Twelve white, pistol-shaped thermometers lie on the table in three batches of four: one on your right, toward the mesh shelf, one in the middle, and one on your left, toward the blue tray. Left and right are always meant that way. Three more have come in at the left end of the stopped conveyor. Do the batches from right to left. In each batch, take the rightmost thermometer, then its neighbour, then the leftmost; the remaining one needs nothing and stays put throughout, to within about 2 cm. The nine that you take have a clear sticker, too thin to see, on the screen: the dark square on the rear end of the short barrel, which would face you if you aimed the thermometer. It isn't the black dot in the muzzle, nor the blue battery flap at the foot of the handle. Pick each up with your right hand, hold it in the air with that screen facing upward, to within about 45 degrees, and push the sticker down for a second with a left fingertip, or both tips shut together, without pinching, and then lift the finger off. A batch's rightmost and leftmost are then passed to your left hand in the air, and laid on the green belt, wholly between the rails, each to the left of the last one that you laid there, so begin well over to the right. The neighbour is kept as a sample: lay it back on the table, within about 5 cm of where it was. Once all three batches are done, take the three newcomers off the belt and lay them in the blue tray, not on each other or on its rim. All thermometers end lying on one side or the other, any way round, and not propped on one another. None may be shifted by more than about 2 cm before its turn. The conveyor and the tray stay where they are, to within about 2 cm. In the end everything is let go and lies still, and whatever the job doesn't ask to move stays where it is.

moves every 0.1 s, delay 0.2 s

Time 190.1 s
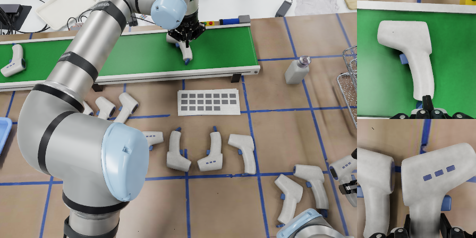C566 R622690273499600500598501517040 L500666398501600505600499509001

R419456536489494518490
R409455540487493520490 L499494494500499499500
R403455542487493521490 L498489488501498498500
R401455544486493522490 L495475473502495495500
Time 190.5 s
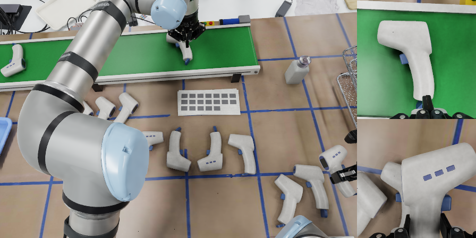C566 R608679280489599493597513521040 L500666398501600505600499509001

R399454544486493523490 L492462461503492492500
R399454545487493523490 L490450448504489489500
R399454545487493523490 L488442439504487487500
R399454545487493524490 L488438432504486485500
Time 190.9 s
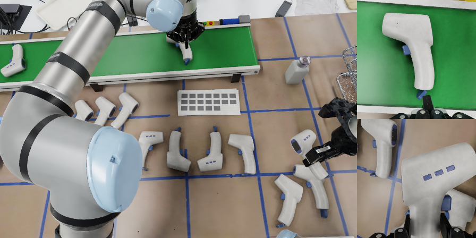C566 R585668290471594481591532524040 L499661393504600506599495512001

R398454545488493524490 L487435428503485485500
R398455545488493524490 L488435426503485484500
R398455545488493524490 L488435425503485484500
R399455545489494524490 L489436424502485484500
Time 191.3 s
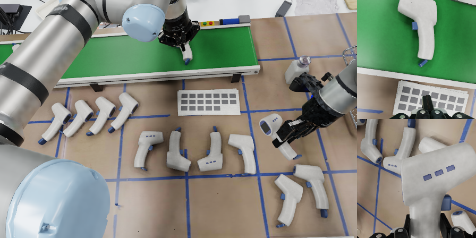C566 R561657301455584470581552525040 L496646378515598510596483523001

R399454545489494524490 L490437423502485484500
R400454546489495525490 L492440421501486484500
R400455546489495525490 L494442420501486483500
R408459542490496523490 L500460427501487485500
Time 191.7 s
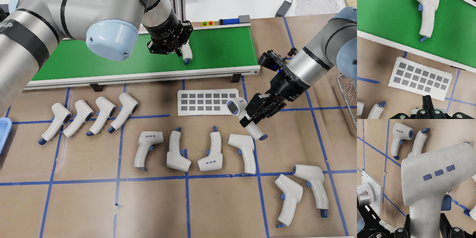C566 R537646312441570460568570523040 L494631360526595515589470534001

R416463538491496521490 L507477436500488486500
R436472529494497515490 L509492455500491489500
R454480521495498511490 L509502471500494492500
R472488513497499507490 L507504484500496495500
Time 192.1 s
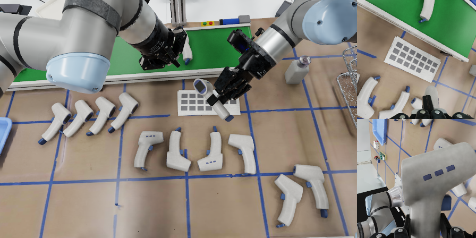C566 R514636323431554453552583520040 L494620342536591519580459544001

R484494507498500504490 L504504492500498497500
R492497504 L502502496
R496499502 L501501498
R498500501
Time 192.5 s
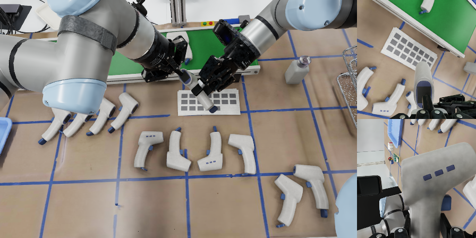C566 R506632326427548451545587518040 L495621337540589520576455547001

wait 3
L501503501
L501506502
L502511504500501499500
L504516505
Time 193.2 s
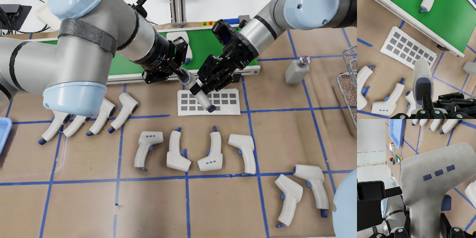C566 R505632327427547450545588517040 L496621337541589521576454547001

L505518505
L505517505
L504514504
L504510503
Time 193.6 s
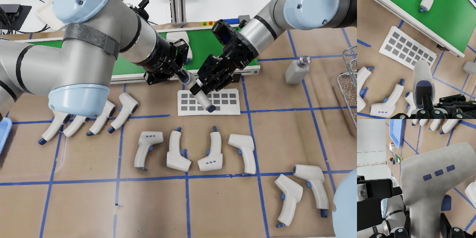C566 R505632327427547450545588517040 L496624338542589520576454546001

L503507502
L502505501
L501503501
L501503500
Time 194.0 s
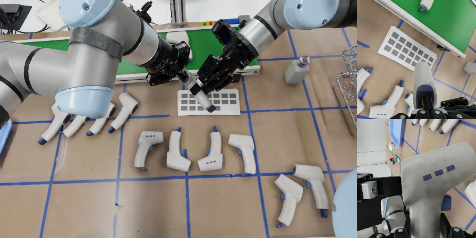C566 R505632327427547450545588517040 L497626338542588520576454546001

L500502500
L500502500
L500502500
L500502500
L500502500
L500502500
L500502500
L500502500
L500502500
L500502500
L500502500
L500502500
hold
L500502500
L500502500
L500502500
L500502500
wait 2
L498498499
L496494498
R501500499 L493487497501503500500
R502501499501500499490 L490480495503507501500
R514507493502500496490 L490480496510518504500
R526512488503500493490 L491483497515528507500
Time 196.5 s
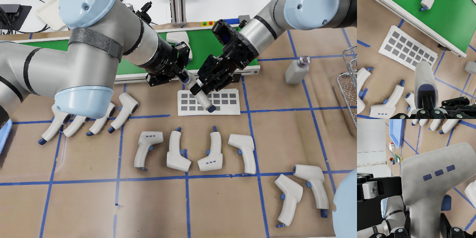C566 R505632327427547450545588517040 L497626338542589520576454546001

R548522478504502488490 L492488498521539511500
R566530470506503483490 L492491499526548514500
R581537463507504480490 L492495500528554516500
R590542458509504477490 L492498500530557518500
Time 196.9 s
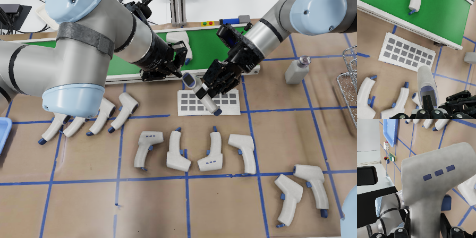C566 R511634324429552452549585519040 L495622337542588521585454524001

R596544455509505476490 L492500500530559519500
R598545454510505475490 L492502500530560519500
R600546454510506475490 L492503500530561520500
R600546453510506475490 L493504500530561520500
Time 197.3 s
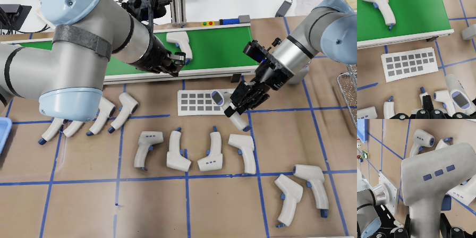C566 R531644314438567458564573522040 L493621337540589524590467472001

R601546453511506475490 L493505500529561521500
R601546453511507475490 L493505501529561521500
R601545453511507476490 L494506501529561522500
R601545453512507476490 L494506501528561522500
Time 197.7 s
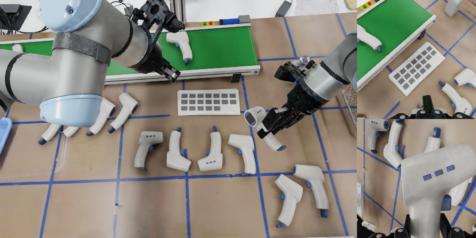C566 R555655303452581467579556525040 L491622337537589526567494426001

R601545453512507476490 L494506501528561522500
R600545453512507476490 L495506501527561523500
R600545453512507476490 L495506501527561523500
R600545452512508477490 L495506501526561524500
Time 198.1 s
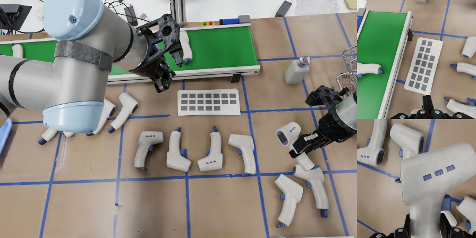C566 R580666293468592479590537525040 L490624337535589529520523405001

R597543453512508478490 L495506501525558523500
R595541455512508479490 L495505501524555522500
R579540462510506482490 L496504500519545518500
R564539468509505485490 L497503500515535515500
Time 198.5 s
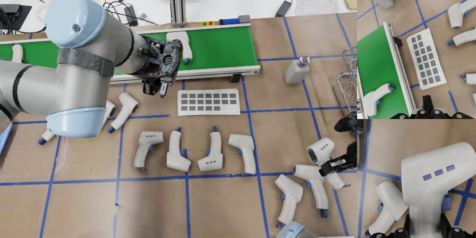C566 R604676282485598491596517522040 L488625338533589531467542416001

R543540478506503490490 L498502500509523510500
R527541485504502493490 L499501500506513506500
R515541491502501496490 L499500500503507503500
R507541495 L500500500502503502500
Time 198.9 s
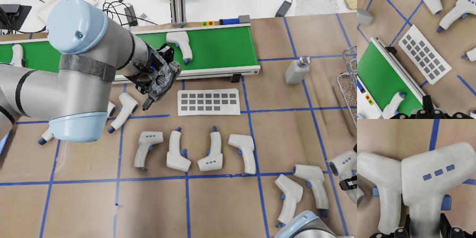C566 R620686274498600499598502518040 L488626338532589533437546437001

R503536497
R501530498
R501522499
R501515499
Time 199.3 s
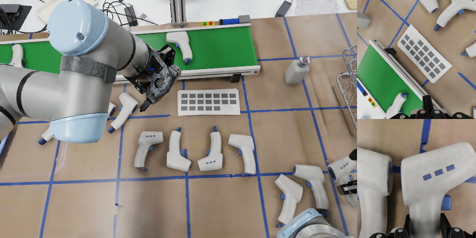C566 R623695273500600500598500517040 L488626338531589533434546441001

R501509499499500500517
R501505499499500500517
R500499499499500500517
R500494500500500500517
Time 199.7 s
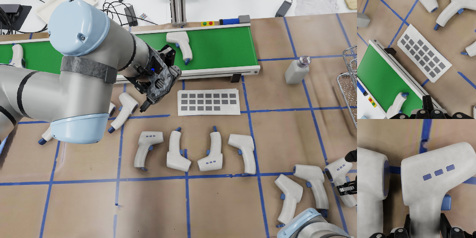C566 R623700273500600500598500517040 L488626338531589534433545441001

R500478500500500500515
R501464500
R495458498499502500500
R488456496499504501500
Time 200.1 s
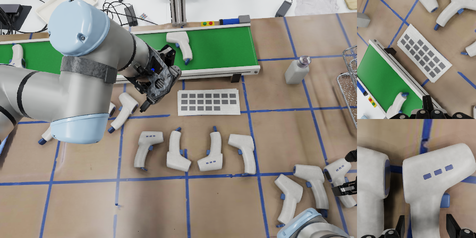C566 R623698273500600500598500518057 L488626338531589534433545441001

R467470490496512501500
R448484485494518502500
R426497479492525502500
R411507475490530502500
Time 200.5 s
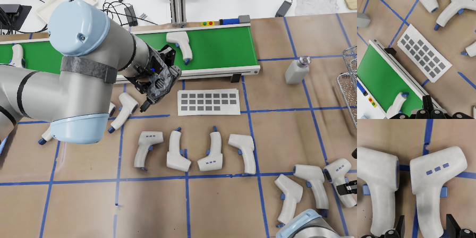C566 R620689272499600499599501514057 L488626338531589534434545441001

R402513471489533501500
R398515470488534500500
R411514472489530500500
R425512476491525499500
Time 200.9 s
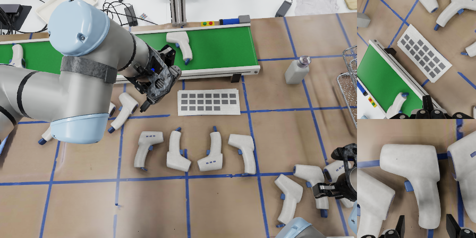C566 R600689267496600492599503490057 L488626338531589534434545441001

R448508482493518499500
R467505488495511499500
R482503493497506500500
R491502496498503500500
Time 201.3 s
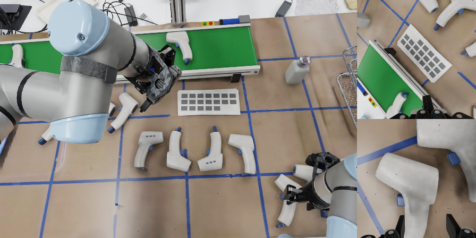C566 R581692261494599485595501469057 L488626338531589534434545441001

R496501498
R498501499
hold
hold
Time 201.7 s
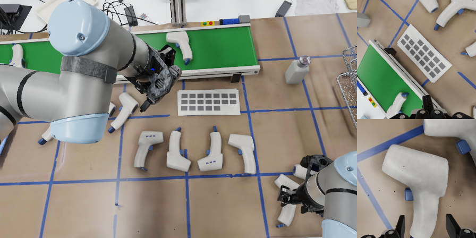C566 R578693260494598484594500465057 L488626338531589534434545441001

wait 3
R502501500
R503503500
R503504499
R502506498
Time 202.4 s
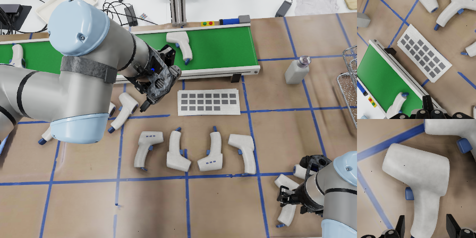C566 R577693260494598483594500465057 L488626338531589534434545441001

R501507498
R501507498
R500508498
R500508499
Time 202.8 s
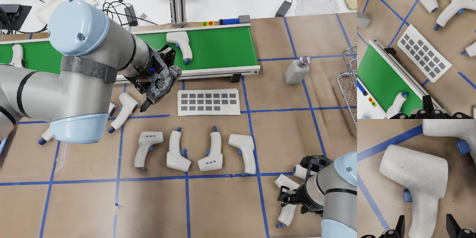C566 R578694260494598484594500465057 L488626338531589534434545441001

R500508499
R500507499
R500507499
R500507499
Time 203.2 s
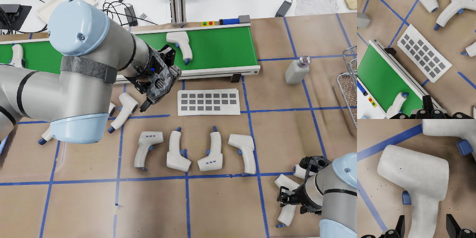C566 R578695260494598484594500465057 L488626338531589534434545441001

R499507499
R499507499
R499508498
R499508498
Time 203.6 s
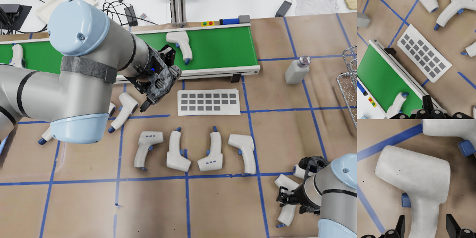C566 R578697260494598484594500465057 L488626338531589534434545441001

R499508498
R499507499
R500507499
R500507499
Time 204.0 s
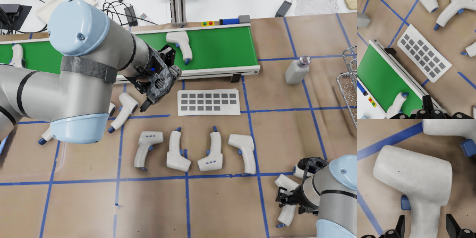C566 R578699260494598484594500465057 L488626338531589534434545441001

R500507499
R499506499
R499504499
R499503499
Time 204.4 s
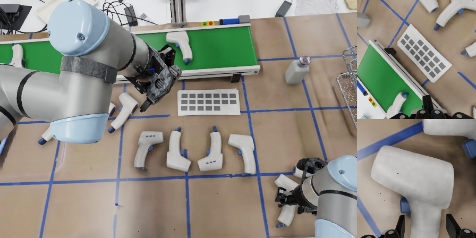C566 R578700260494598484594500465057 L488626338531589534434545441001

R499502498
R499501498
hold
hold
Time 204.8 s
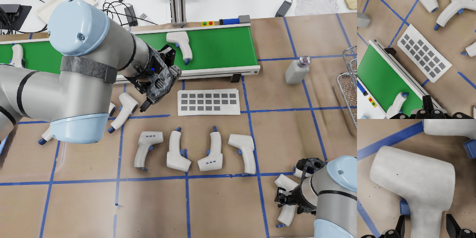C566 R578701260494598484594500465057 L488626338531589534434545441001

hold
R500500500500500500460
R500500500500500500460
R500500500500500500460
hold
